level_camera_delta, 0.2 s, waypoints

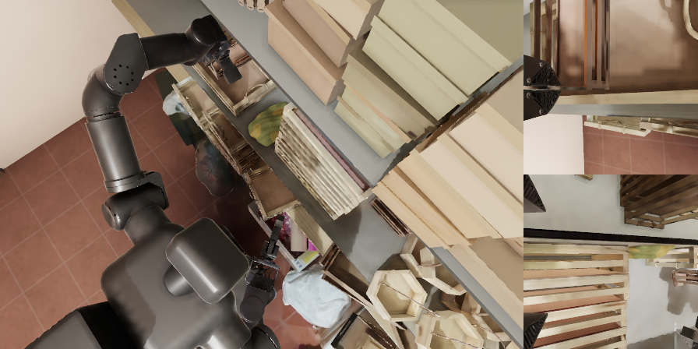R 73 1108 181, 34 -3 94, -1 -100 -2, 103. L -195 994 734, -25 90 36, -82 1 -58, 3. Camera 1531, 0 96 28, 100 0 0

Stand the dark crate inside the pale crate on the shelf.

L499500508500497500497
